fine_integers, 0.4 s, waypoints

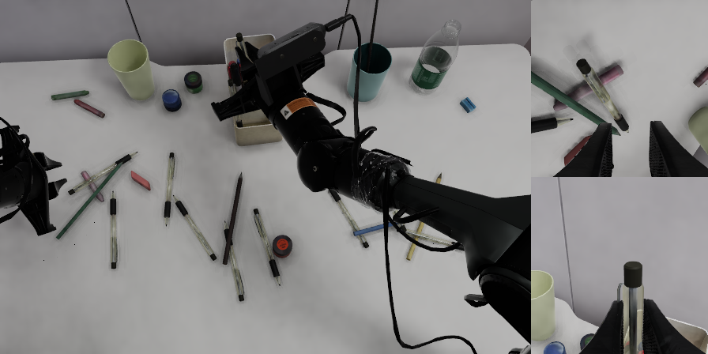R 454 10 257, 87 44 -21, 46 -89 6, 9. L 346 326 99, 49 -16 -86, 86 27 44, 20. Camera 18 0 838, 39 -2 -92, -4 -100 0
45411,1015,25663,-21872,-5951,-17963,878,34560,32563,9914,16199,20619,2505,2047

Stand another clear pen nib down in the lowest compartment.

45667,1958,26571,-21295,-4812,-19296,0,33896,33150,8343,13454,22335,-115,2074
